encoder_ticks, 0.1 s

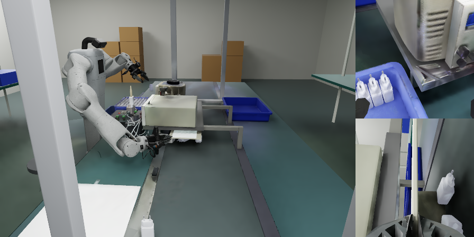R joints -39 -31 -11 -60 150 21 54, 525 -287 95, 77 64 -6, -1 -8 -100, 4. L joints 133 -63 -166 -128 -17 48 -81, 256 404 280, 74 -32 -60, -40 -92 1, 82. Camera 645 -1523 624, -7 94 -32, 100 7 -1
1602,1695,1919,1369,3757,2288,2664,4,3560,1326,159,596,1855,2589,1130,82

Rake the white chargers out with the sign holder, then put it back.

1626,1750,1917,1368,3735,2305,2656,0,3560,1326,159,596,1855,2589,1130,82
